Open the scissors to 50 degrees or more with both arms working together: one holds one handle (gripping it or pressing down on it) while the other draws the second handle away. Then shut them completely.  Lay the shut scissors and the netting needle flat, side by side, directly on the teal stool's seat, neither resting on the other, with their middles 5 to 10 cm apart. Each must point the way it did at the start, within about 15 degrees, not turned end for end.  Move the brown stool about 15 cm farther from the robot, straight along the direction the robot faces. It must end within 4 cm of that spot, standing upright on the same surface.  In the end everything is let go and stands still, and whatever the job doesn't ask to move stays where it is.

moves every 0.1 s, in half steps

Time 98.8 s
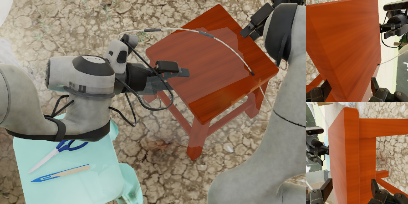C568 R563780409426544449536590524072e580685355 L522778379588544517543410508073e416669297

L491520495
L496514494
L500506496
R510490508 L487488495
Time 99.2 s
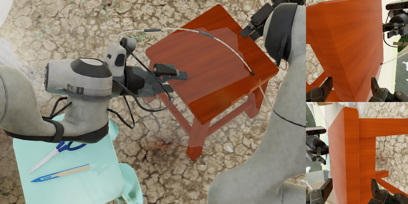C568 R564780409426544449536590524072e580685355 L521781378589543516542410508073e414671298

R520482514 L472474494
R539462528 L450454490
R552448537 L431436484
R556432538 L425420478
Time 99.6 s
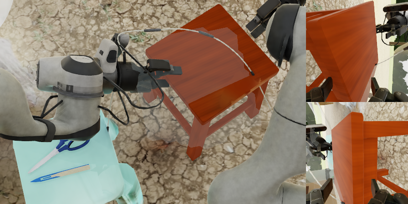C568 R568774412426544448536590525072e581687355 L516775380590539517539408506073e412670294

R556424538 L426414465496500509500
R544416532 L442406461494500511500
R532412527 L454408457492500514500
R516438521 L468450456491502518500
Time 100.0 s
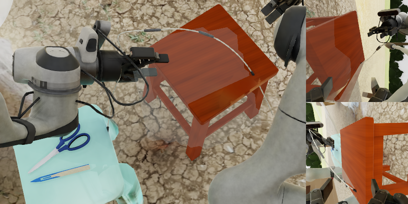C568 R575763415427544448537590524072e585689355 L509760380592535518535407503073e412662283

R505464515 L478486457488500519500
R498488512 L486514463489500517500
R495498509 L492520469489498513500
R493500506 L494518476490498509500
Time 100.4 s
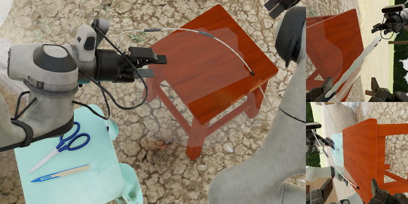C568 R576759417428545448538589525072e586689355 L507757377590540517539408504073e417656278

R493498506 L493514480490498509500
R495494507 L491510484493498508500
R498494506 L491508490496498509500
R499494504 L491504495499498508500
